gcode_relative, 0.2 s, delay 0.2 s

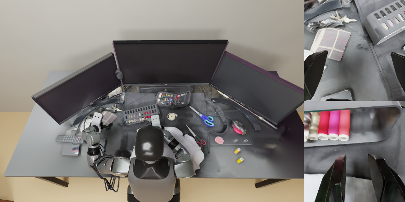R 349 0 60, 78 13 -61, 18 -98 3, 25. L 282 298 172, 73 -25 -63, -30 -95 4, 82. Camera -188 -16 1130, 55 4 -83, 5 -100 -1

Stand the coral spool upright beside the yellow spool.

T1 G91 G1 X0.3 Y0.1 Z0.0 A0.1 B-0.3 C-0.1 S24.1
T2 G91 G1 X0.0 Y0.0 Z0.0 A0.0 B0.0 C0.0 S81.8
